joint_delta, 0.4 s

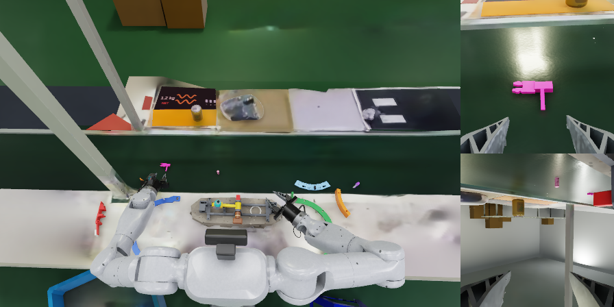R joints -40 -10 -16 -107 -121 40 -3, 375 -177 160, 70 70 -14, -71 70 1, 45. L joints 85 -38 -64 -77 -54 7 1, 528 388 45, 86 -5 -50, -6 -100 -1, 45. Camera -124 -32 1317, 53 4 -85, 3 -100 -2

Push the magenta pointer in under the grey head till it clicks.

R500500500500500500500501 L481484510520510501495501
